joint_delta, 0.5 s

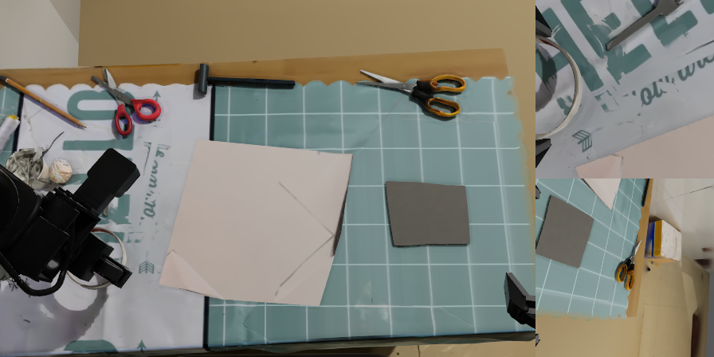R joints 53 -9 -41 -158 -24 49 31, 258 -322 148, 78 24 -58, 27 -96 -3, 107. L joints 85 112 62 -121 118 60 39, 281 272 41, 0 0 -100, -58 -82 0, 88. Camera 160 9 872, 27 2 -96, -1 -100 -2

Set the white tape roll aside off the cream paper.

L521512495513471481483481
